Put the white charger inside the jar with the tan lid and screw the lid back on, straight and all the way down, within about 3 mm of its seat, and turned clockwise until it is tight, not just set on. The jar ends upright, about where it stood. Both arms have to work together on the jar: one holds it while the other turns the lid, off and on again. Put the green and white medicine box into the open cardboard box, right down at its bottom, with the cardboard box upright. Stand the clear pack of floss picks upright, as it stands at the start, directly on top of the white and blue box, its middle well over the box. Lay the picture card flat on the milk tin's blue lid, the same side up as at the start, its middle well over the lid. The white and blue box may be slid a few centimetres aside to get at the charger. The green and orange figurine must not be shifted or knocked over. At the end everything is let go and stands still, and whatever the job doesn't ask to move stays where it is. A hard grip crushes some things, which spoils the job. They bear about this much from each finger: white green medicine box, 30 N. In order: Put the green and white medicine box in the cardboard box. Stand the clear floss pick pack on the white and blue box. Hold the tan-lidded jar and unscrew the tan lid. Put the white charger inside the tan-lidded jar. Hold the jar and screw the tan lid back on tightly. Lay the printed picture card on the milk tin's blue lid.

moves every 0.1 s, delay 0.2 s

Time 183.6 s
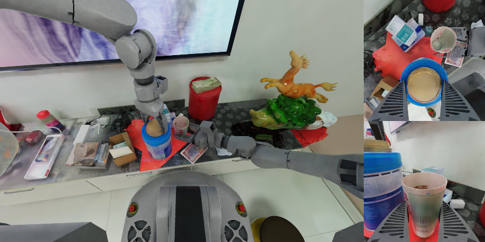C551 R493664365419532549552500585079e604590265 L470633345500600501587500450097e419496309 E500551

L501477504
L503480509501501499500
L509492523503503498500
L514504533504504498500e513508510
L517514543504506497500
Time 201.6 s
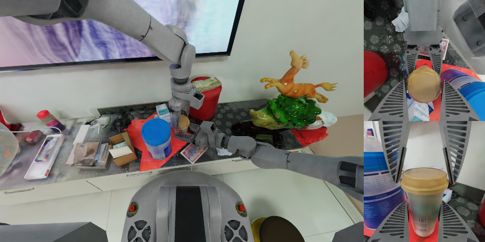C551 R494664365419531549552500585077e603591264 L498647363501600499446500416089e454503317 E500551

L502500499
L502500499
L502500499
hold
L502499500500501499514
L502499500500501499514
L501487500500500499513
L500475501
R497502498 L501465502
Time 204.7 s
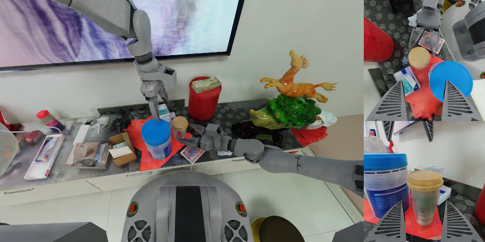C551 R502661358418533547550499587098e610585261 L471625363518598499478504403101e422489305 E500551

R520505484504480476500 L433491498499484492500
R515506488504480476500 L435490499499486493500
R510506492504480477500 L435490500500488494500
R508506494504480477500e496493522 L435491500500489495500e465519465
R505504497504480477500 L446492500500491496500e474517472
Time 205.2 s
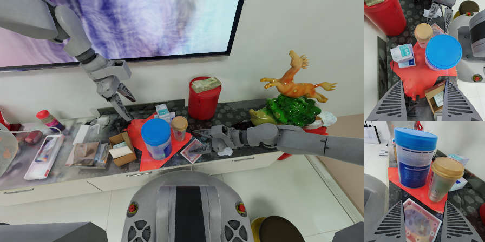C551 R511668345426564521512481598098e618573266 L436622361530595502506501400101e396494289 E500551

R502504497503481477500 L455496498500493496500
R501504500503480477500 L468497499500496498500
R499502502504480477500 L476498499500497499500
R498501504504480477500 L487500499
R497501504504479478500 L494501499
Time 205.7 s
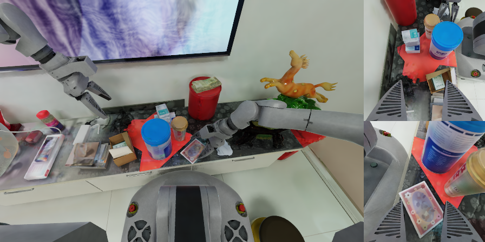C551 R515674341456590502467481593098e610572281 L417619361535593506517500401101e387499280 E500551

R497501506504480478500 L497501498e504494503
R497501506504480478500 L497501498e504494503
R495499507503484483500 L499497504
R495498507503488487500 L500499502
R497498504502494493500e483488517 L498502498
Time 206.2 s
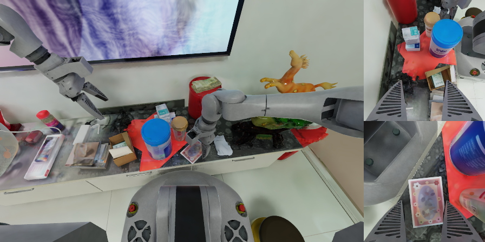C551 R516677341496600498431498573098e594570299 L416618361535593506517500401101e387499280 E500551

R497496503e494490509 L498501499
R499494507
R500497504
R500498503
R500498503
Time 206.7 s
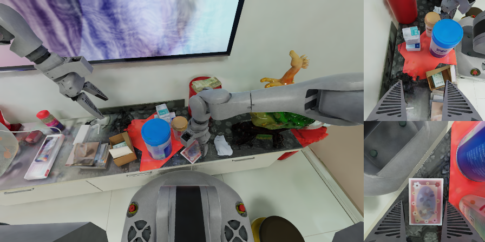C551 R516677341500600499428501570098e588568304 L415619361535594506517500401101e387499280 E500551

R500498502
hold
hold
hold
hold
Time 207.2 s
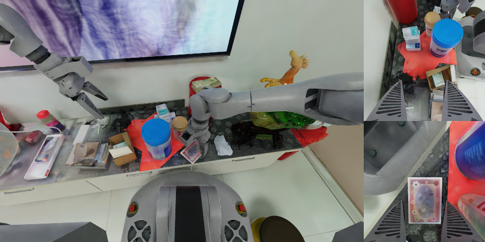C551 R516677342500600500429500570098e588567305 L415619361535594506517500401101e387499280 E500551

R500501500
R499502500
R499503500
R499503500e498489507
R499504499e498487509
R499500506
R499502503
R500504499
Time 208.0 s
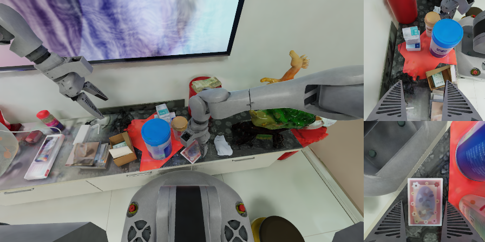C551 R515678342500600500429500570098e587564307 L415619361535594506517500401101e387499280 E500551

R500504498e498493505
R500505498e498491506
R499500504
R500501502
R501504499
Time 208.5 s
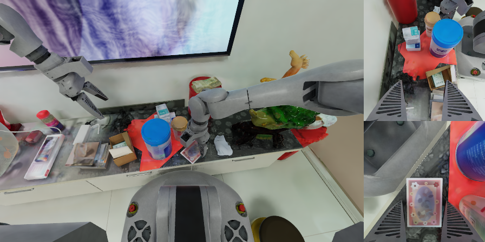C551 R515679342500600500429500570098e586563308 L415619361535594506517500401101e387499280 E500551

R501504499
R501504498
R500505497e498495503
R500506496e497494504
R500500500
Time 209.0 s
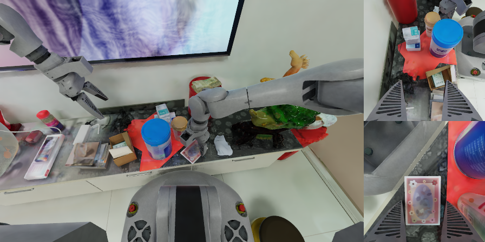C551 R515680342500600499429500571098e586562308 L415619361535594506517500401101e387499280 E500551

R500500500
hold
R500502498
R500502498
R500502498
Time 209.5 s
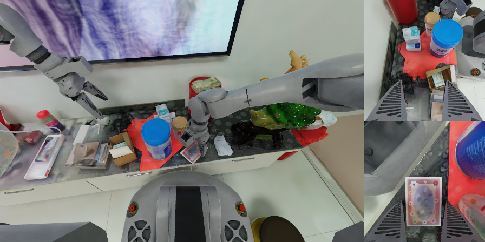C551 R515680342500600500429500570099e586561309 L415619361535594506517500401101e387499280 E500551

R500501498
R500501498499500500495
R500501499500501500495
R500500500500501500492
R500500500500500500492
R500501500500500500492
R500500500500500500492
R500500499500500500492
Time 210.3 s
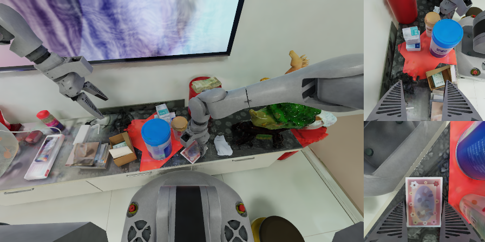C551 R515680342500600500429500571087e586561309 L415619361535594506517500401101e387499280 E500551

R501499499500500500492
R501499500500500500492
R501499501500500500495
R501499501500500500495
R501500501500500500506
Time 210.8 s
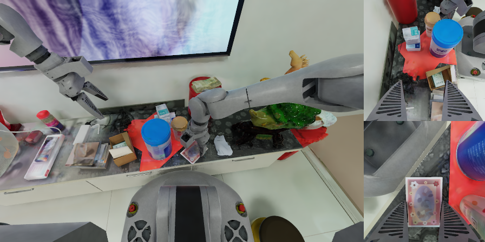C551 R516675343500600499429500571082e586556310 L416614363535594506516500401101e387494282 E500551

hold
hold
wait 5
R499489497
R499478495
R498461491500502500500
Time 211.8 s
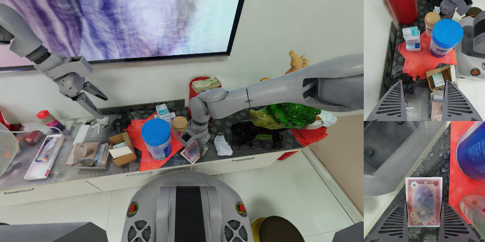C551 R516674343500600499429500571083e587554311 L416614363535594506516500401101e387494282 E500551

R496449489
R494443487500505500500
R493442486500509500500e502466510
R491441484501514500500e496467511
R489439486502517500500
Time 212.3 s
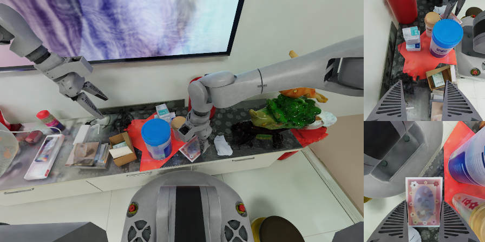C551 R514651335500600497435502576083e589544313 L416614363535594506516500401101e387494282 E500551

R481446488502519500500
R476453489500520499500
R464467499500517499500e452486516
R454478509500514499500e443477514
R444486524501510500500
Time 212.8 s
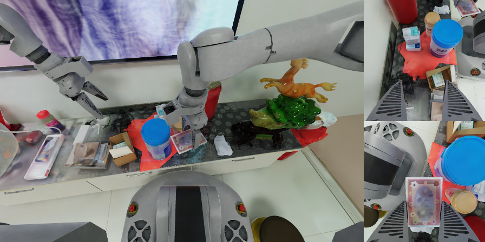C551 R503625330500600498464502593083e577534319 L416614363535594506516500401101e387494282 E500551

R441493531502507500500
R446499525501505500500
R452501520500504500500
R464509514e460496493
R474516510500502500500e470499493
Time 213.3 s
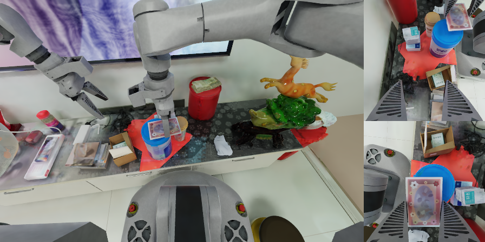C551 R477622344500600499478501598083e552530321 L416614363535594506516500401101e387494282 E500551

R485515506
R493515501
R498511497
R499505498
R499502499
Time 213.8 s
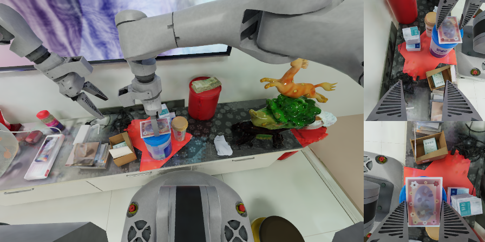C551 R470629346500600499480501598083e541531319 L416614363535594506516500401101e387494282 E500551

hold
hold
hold
hold
R500500500500500500520
R500500500500500500520
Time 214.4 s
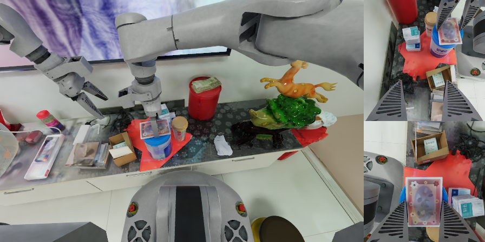C551 R470629346500600499480501598083e541531319 L416614363535594506516500401101e387494282 E500551

R500489500500500500513
R501479500
R505467498
R509460496e511463504
R524468494e525466506
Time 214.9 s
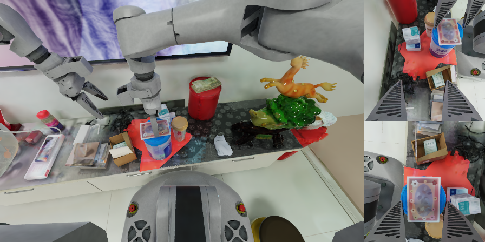C551 R471623346500600500479500598100e544527320 L416614363535594506516500401101e387494282 E500551

R535476496
R547485489
R553489486
R549492487
R541493490e541482496
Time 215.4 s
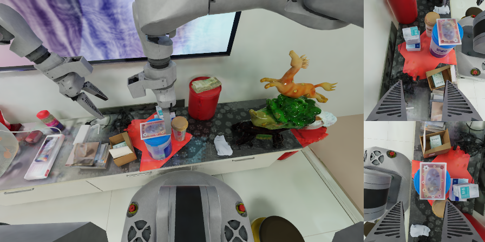C551 R489613340500600499479501598100e559517322 L416614363535594506516500401101e387494282 E500551

R530494492e530479495
R521492498
R511495499
R504498499
hold
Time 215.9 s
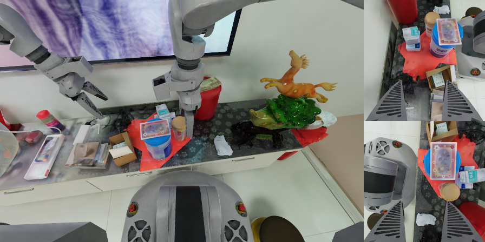C551 R503611336500600500480500598101e574512320 L416614363535594506516500401101e387494282 E500551

hold
hold
hold
hold
hold
